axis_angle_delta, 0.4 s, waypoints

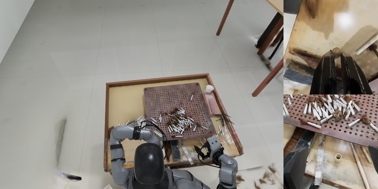R 169 -272 160, 73 33 -60, 41 -91 -1, 80. L 163 -38 45, 8 -10 -99, 79 61 0, 9. Camera -111 25 1011, 57 2 -82, 1 -100 -2

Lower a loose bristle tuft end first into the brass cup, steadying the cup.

right position: -0.1 -0.3 -1.1; rotation: 0.28 -0.39 0.88 3.4; gripper: 4.0
left position: 0.0 -0.2 0.3; rotation: 0.03 0.49 0.87 3.4; gripper: 0.5
